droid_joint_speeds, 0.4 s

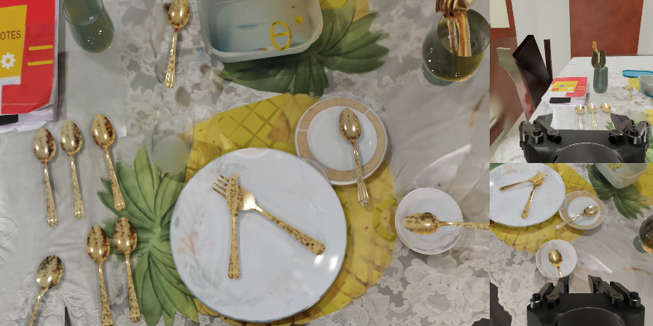R joints 24 -36 -73 121 32 -21 -53, 265 -425 156, 36 31 -88, 77 -63 9, 31. L joints 124 -74 -38 -135 -10 -3 1, 300 219 158, 95 -14 -27, -15 -99 -1, 89. Camera 155 -22 1174, 25 -8 -97, -29 -96 0

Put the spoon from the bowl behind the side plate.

[-0.24, 0.54, -0.02, -0.04, -0.43, -0.23, -0.08, 0.67, 0.00, 0.00, 0.00, 0.00, 0.00, 0.00, 0.00, 0.00]
